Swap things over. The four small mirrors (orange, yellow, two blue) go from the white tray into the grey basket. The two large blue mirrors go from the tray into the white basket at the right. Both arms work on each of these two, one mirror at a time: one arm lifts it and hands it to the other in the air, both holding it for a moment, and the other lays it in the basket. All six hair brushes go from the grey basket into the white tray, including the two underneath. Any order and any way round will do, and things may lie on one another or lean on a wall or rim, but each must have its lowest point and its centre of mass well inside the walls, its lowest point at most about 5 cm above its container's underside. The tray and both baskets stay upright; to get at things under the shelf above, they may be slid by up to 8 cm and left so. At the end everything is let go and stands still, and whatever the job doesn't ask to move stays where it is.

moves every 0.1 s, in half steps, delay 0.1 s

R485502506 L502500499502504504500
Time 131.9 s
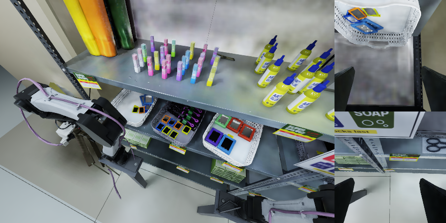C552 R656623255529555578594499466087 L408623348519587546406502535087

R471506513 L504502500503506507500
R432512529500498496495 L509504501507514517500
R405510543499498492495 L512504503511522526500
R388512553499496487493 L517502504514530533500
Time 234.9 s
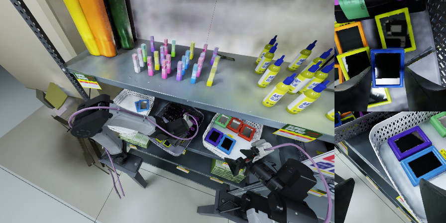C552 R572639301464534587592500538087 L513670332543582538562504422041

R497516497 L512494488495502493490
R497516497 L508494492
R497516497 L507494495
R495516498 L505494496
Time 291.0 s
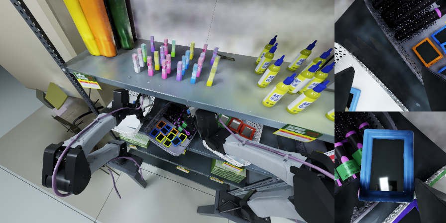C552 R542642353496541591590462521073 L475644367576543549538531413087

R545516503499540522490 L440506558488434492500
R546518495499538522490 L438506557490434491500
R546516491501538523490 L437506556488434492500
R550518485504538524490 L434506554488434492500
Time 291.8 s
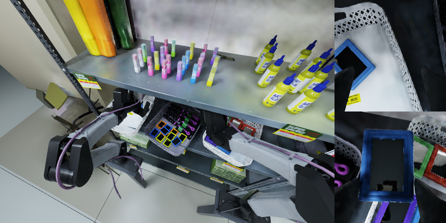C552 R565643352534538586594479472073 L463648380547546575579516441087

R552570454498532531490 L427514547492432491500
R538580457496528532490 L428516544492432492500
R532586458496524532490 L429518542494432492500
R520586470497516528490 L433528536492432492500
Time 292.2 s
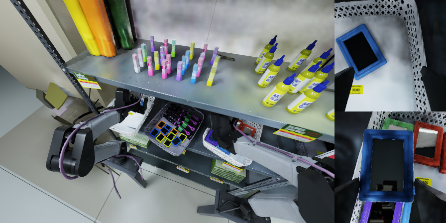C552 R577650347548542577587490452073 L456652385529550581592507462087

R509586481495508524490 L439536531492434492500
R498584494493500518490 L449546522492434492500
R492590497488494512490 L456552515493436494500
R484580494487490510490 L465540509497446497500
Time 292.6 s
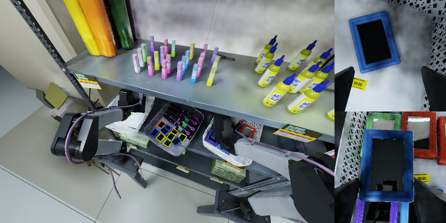C552 R583657347553543574582499442073 L451661389510556582599501487087

R483570490486488508490 L466526508499454498500
R479556487488486507490 L470504511504466500500
R478550485488486507490 L474496511505474502500
R475546482486486508490 L481492511506482504500
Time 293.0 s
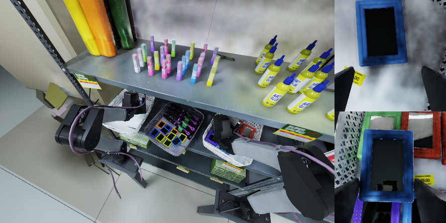C552 R584661348553543573581500441073 L449666388498559580600498503087

R476546484486486508490 L482490510507486506500
R476546484486486508490 L483488512507488506500
R476546484486486508490 L483490512507488506500
R478544483485486506490 L483488512506488504500
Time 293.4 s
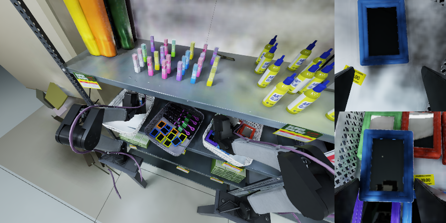C552 R583661348553543573581500442073 L449667388497559580600498505087

R478544483485486506490 L482490510506488504500
R478544483485486506490 L482490510506488504500
R476544484488486507490 L482490510506488504500
R476544484488486507490 L482490510506488504500
R476544484485486506490 L482490510506488504500
R478544483485486506490 L484490509504490505500
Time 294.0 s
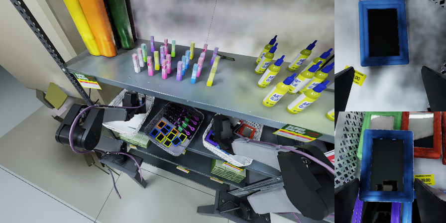C552 R583661348553543573581501442073 L448666389496559581600498506087

R476544484487486506490 L489494505502492506500
R476544484488486507490 L493494505503494503500
R476544484488486507490 L496494506
R476544484485486506490 L498494505
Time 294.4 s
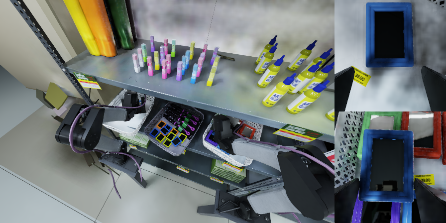C552 R583661348553543573581501442073 L447666389492558581600500510087

R476544484485486506490 L500496504
R476544484487486506490 L500496504
R476544484488486507490 L500496504
R476544484488486507490 L500496504
R476544484486486508490 L500496504
R476544484485486506490 L501496502
R476544484487486506490 L501496502
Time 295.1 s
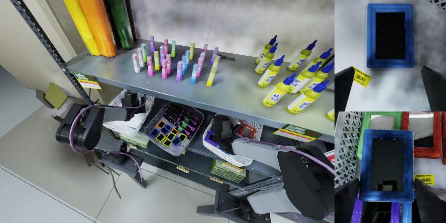C552 R583661348552543573581501442073 L447666389491557581599500511087

R476544484487486506490 L502496504
R476542484487488506490 L501496502
R478544483487488506490 L501496502
R489526494493494503490 L501496502
R501510502500500500490 L501496502
R502522506 L501496502
R496536506 L501496502
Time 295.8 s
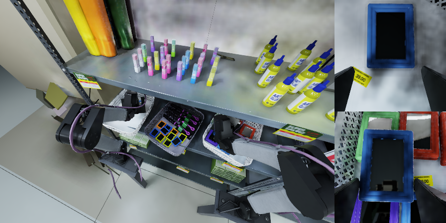C552 R585660348554541573580501440073 L447666389491557582599500511087

R489548500492492501490 L501496502
R485548496490490502490 L501496502
R486542493488490503490 L501496502
R484540489488490503490 L501496502
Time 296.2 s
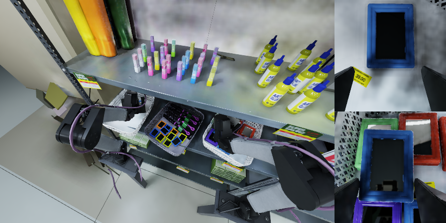C552 R586661351556539573578503438073 L447666389491557582599500511087

R483536490488490503515 L501496502
R483536490488488503515 L501496502
R483536490488488503513 L501496502
R480536489488488503500 L501496502
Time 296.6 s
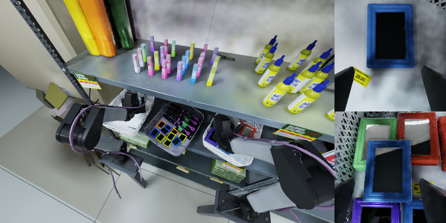C552 R587662350557539572578502438086 L447666389491557582599500511087

R480536489489488505500 L499496503
R480536489489488505500 L499496503
R480536489489488505500 L501496502
R480536489489488505500 L501496502
R477526486489488505500 L499496503
R474516481489488505500 L499496503
R470492471493486503500 L501496502
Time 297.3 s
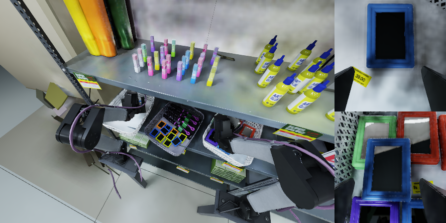C552 R587663350556541572579500438086 L447666389491557582599501511087

R463464466498484505500 L501496502
R457452460501472508500 L499496503
R457458455501462508500 L499496503
R459478446496452506500 L501496502
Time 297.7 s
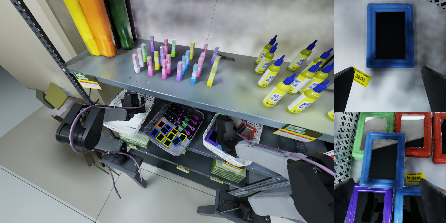C552 R585657344552542574582501442086 L447666389491557582599501511087

R456490443493444503500 L501496502
R456496443493440503500 L501496502
R457496445494436502500 L499496503
R458498444496436500500 L501496502
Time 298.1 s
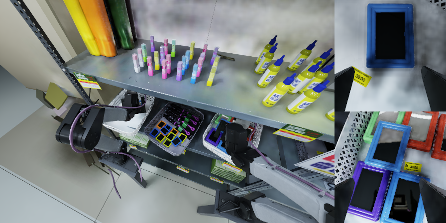C552 R582652335534542584592503462086 L447666389491557582599501511087

R458498444496434500500 L501496502
R458496442497434499500 L499496503
R457490440498432501500 L499496503
R455484437503430501500 L499496503
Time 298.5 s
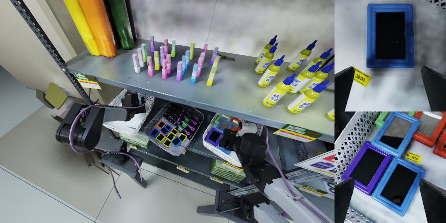C552 R581649325513542590599502485086 L447666389491557582599501511087

R454482433505430502500 L499496503
R448482429507430501500 L499496503
R441482428510430502500 L501496502
R434480428512432502500 L501496502
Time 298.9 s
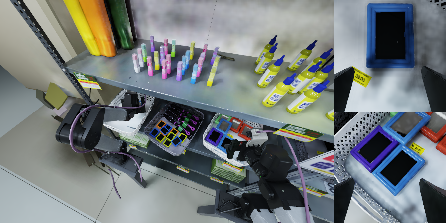C552 R581645313493541591600501507086 L447666389491557582599501511087

R431472430516434502500 L501496502
R436468447516444502500 L501496502
R441458464520452502500 L501496502
R450462480518462501500
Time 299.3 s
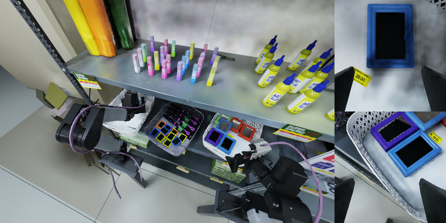C552 R577646303475540588596502526086 L447666389491557582599500511087

R460470489514470503500
R469476494510478502500
R476478495508482503500
R478480494508486503500
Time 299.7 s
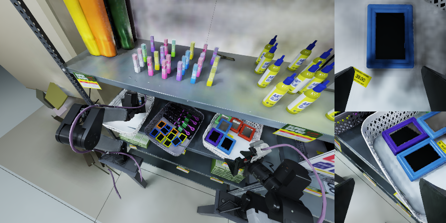C552 R574644301468536587594500535086 L447666389491557582599500511087

R479482496506486504500
R478484494505488502500
R481484495505488502500
R481484495505490502500
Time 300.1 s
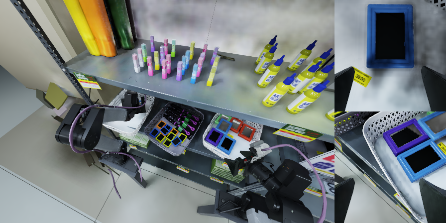C552 R574643301467536587593500536086 L447666389491557582599500511087

R481484495503490503500
R482484495503490503500
R483484496503490503500
R483484496503490503500
R481484497503490503500
R481484497503488503500
R483486496503490503500
R483484496503490503500
R481484497503490503500
R481486497503490503500
R483486496503490503500
R483486496503490503500
R483486496503490503500
R481486497503490503500
R481486495503488503500
R483486496503490503500
R483486496503490503500
R481486495504488505500
R481486495504488505500 L500506504500504500500
R481486495503488503500 L499510509500506500500
R481486495503488503500 L502526519498512501500
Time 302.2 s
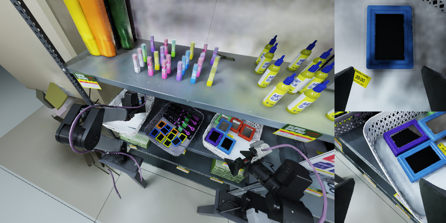C552 R574643301467536587593499536086 L447665390492556582600500510087

R481486495503490503500 L499546522494514502500
R481486495503490503500 L498556520492514501500
R483486496503490503500 L500554515492512501500
R483486496503490503500 L500542511494508502500
